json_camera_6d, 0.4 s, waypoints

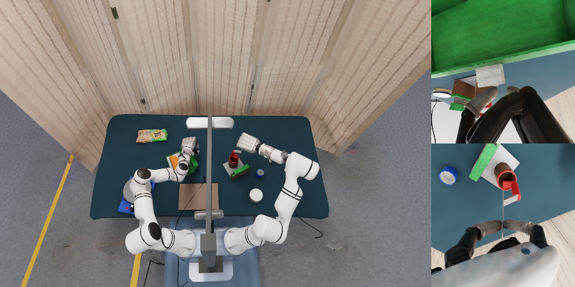R 148 25 1295, -4 17 99, -91 -42 3, 1, tips 15 98 108, 5 107 145, -8 78 94, -25 81 77, -43 76 77. L -106 36 1463, 66 32 68, -7 -87 48, 13, tips 17 97 113, 44 110 138, 34 76 79, 51 74 70, 61 80 51. Camera 1396, 1 -49 -87
{"right": {"position": [0.148, 0.025, 1.295], "rotation": [-0.420, 0.892, -0.169, -0.907, -0.420, 0.035], "gripper": 0.001, "thumb": [0.015, 0.098, 0.108], "index": [0.005, 0.107, 0.145], "middle": [-0.008, 0.078, 0.094], "ring": [-0.025, 0.081, 0.077], "little": [-0.043, 0.076, 0.077]}, "left": {"position": [-0.106, 0.036, 1.463], "rotation": [-0.747, 0.365, 0.555, -0.068, -0.874, 0.482], "gripper": 0.013, "thumb": [0.017, 0.097, 0.113], "index": [0.044, 0.110, 0.138], "middle": [0.034, 0.076, 0.079], "ring": [0.051, 0.074, 0.070], "little": [0.061, 0.080, 0.051]}}

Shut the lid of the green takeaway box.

{"right": {"position": [0.149, 0.025, 1.295], "rotation": [-0.419, 0.892, -0.169, -0.907, -0.420, 0.034], "gripper": 0.000, "thumb": [0.015, 0.098, 0.108], "index": [0.005, 0.107, 0.145], "middle": [-0.008, 0.078, 0.094], "ring": [-0.025, 0.081, 0.077], "little": [-0.043, 0.076, 0.077]}, "left": {"position": [-0.141, 0.052, 1.452], "rotation": [-0.746, 0.372, 0.552, -0.073, -0.870, 0.487], "gripper": 0.011, "thumb": [0.017, 0.097, 0.113], "index": [0.044, 0.110, 0.139], "middle": [0.034, 0.076, 0.079], "ring": [0.051, 0.074, 0.070], "little": [0.061, 0.080, 0.051]}}
